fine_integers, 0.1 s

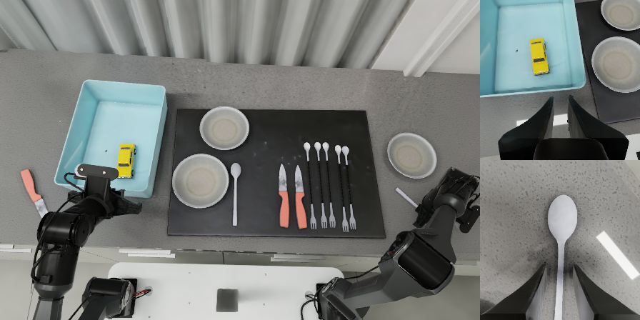R 234 -551 14, -5 -19 -98, -73 67 -9, 30. L 211 264 163, 54 -7 -84, -14 -99 -1, 14. Camera 0 -1 921, 38 -2 -93, 3 -100 3
23407,-55101,1430,11968,-27593,2286,2999,21137,26378,16302,29780,-2063,8737,1419

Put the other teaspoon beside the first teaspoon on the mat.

23080,-55509,432,11852,-27471,1827,3136,21132,26392,16297,29784,-2040,8750,1380
